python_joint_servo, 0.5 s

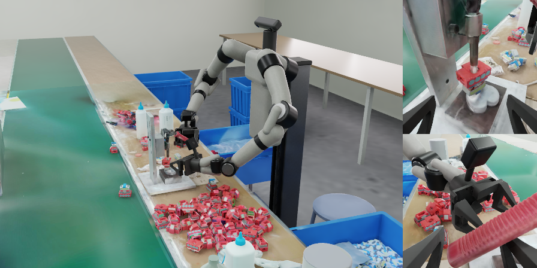R joints -21 52 -58 -109 30 -16 -29, 364 35 167, 18 97 -17, 98 -18 0, 56. L joints -25 54 -64 -87 41 -35 -24, 430 85 115, 46 -87 -17, -88 -47 -1, 74. Camera 940 1687 853, -33 -88 -34, -93 36 0
right.servo_j([-0.359, 0.906, -1.019, -1.896, 0.520, -0.280, -0.512])
right.gripper.move(0.056)
left.servo_j([-0.434, 0.940, -1.118, -1.511, 0.719, -0.617, -0.416])
left.gripper.move(0.074)

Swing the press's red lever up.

right.servo_j([-0.450, 1.058, -1.074, -2.120, 0.594, -0.213, -0.448])
right.gripper.move(0.055)
left.gripper.move(0.075)
